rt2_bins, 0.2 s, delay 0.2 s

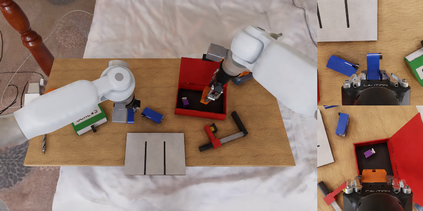R 637 -159 241, 10 20 -97, 96 -26 4, 60. L 577 133 184, 24 2 -97, -5 100 1, 30. Camera 147 -7 987, 50 3 -87, 6 -100 -1

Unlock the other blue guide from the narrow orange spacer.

0 128 119 122 110 139 145 134 128 128 127 128 128 128 209
